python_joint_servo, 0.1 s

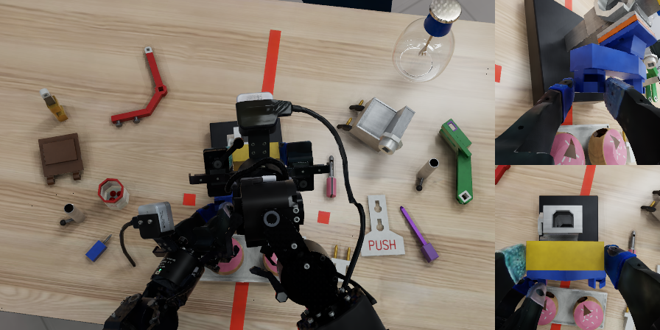R joints 16 3 -38 103 -1 -27 -78, 323 -4 177, 60 12 -79, 20 -98 0, 62. L joints 17 -10 26 81 -49 -6 -12, 265 39 81, 88 -35 -32, -4 -73 69, 26. Camera 60 -25 895, 32 4 -95, 12 -99 0
right.servo_j([0.274, 0.046, -0.662, 1.799, -0.018, -0.469, -1.362])
right.gripper.move(0.062)
left.servo_j([0.303, -0.180, 0.454, 1.412, -0.851, -0.096, -0.216])
left.gripper.move(0.026)

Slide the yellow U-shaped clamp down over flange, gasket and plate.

right.servo_j([0.299, 0.045, -0.687, 1.768, -0.009, -0.482, -1.362])
right.gripper.move(0.048)
left.gripper.move(0.012)
